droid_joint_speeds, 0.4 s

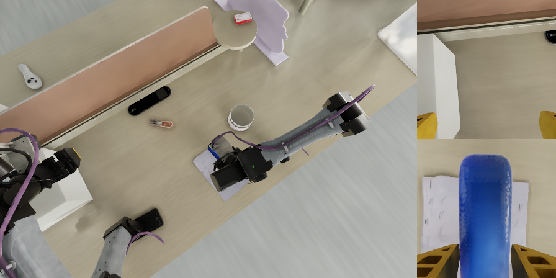R joints 88 71 44 -55 24 74, 73 -103 82, 41 11 -90, 23 -97 -1, 38. L joints 10 65 76 -67 5 8, 267 341 260, 56 0 -83, 0 -100 0, 78. Camera 2 3 800, 22 -12 -97, -47 -88 1

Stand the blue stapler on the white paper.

[0.33, 0.27, 0.01, 0.21, 0.01, 0.13, 0.66, 0.00, 0.00, 0.00, 0.00, 0.00, 0.00, 0.15]
